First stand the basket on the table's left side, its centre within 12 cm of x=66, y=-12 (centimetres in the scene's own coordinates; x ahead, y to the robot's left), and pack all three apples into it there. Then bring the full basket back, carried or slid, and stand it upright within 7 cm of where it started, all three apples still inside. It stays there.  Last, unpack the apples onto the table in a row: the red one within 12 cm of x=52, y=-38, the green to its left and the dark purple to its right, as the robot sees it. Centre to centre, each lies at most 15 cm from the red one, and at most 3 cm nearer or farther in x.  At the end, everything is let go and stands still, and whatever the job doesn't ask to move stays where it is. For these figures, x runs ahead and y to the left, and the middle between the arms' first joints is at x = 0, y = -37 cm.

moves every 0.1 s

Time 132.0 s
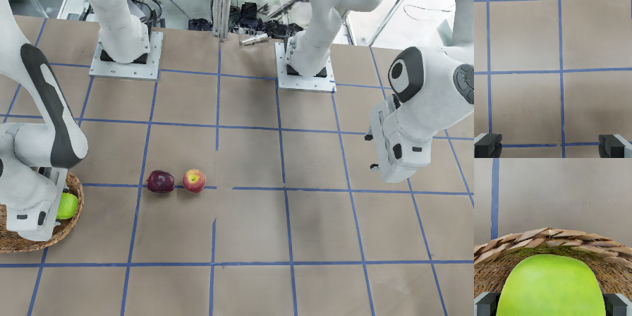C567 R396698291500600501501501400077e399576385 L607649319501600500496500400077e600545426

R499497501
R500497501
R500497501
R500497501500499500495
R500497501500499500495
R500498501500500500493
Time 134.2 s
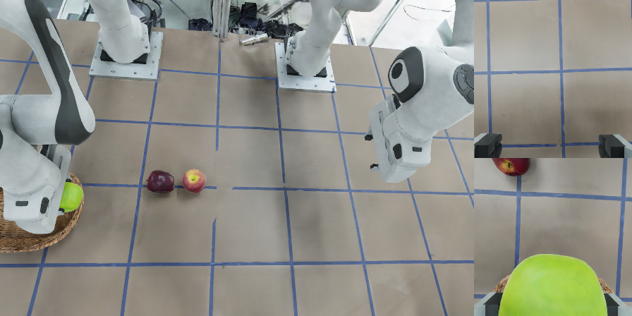C567 R410674293498600498503498400067e405563396 L607649319501600500496500400077e600545426

R549501516503502498500
R549501514503502498500
R548500513502502498500
R548499512502502498500
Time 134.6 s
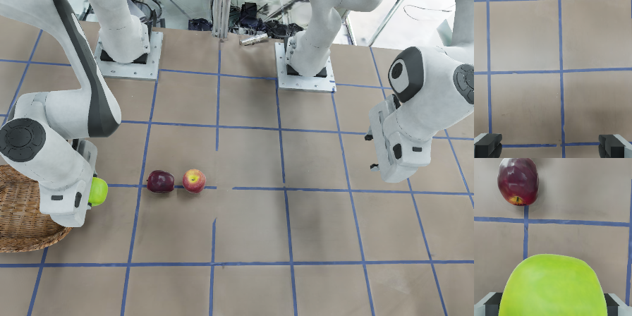C567 R425675296498600500503500400067e410562397 L607649319501600500496500400077e600545426

R548499511
R548499511
R548499511
R548499511
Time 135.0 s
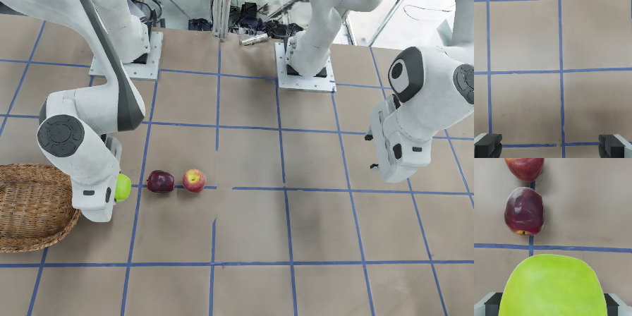C567 R439675300499600500502500400067e415562397 L607649319501600500496500400077e600545426

R548499510
R548499510
R547499509
R547500509
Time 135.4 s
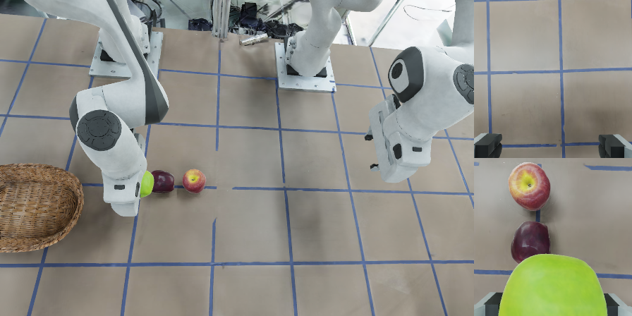C567 R454675303500600500502500400067e419562397 L607649319501600500496500400077e600545426

R547500508
R547501507
R548501506
R549501504
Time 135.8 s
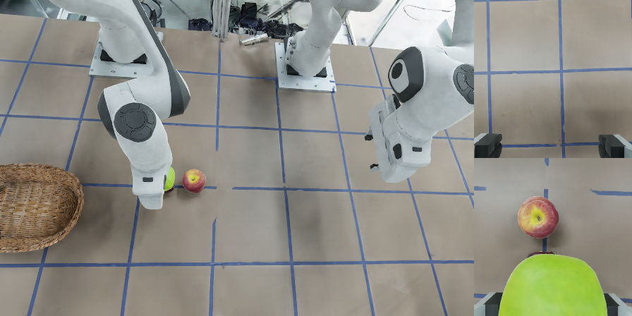C567 R468675307500600500502500400067e424562398 L607649319501600500496500400077e600545426

R549502502
R550503501
R551505500
R551506500
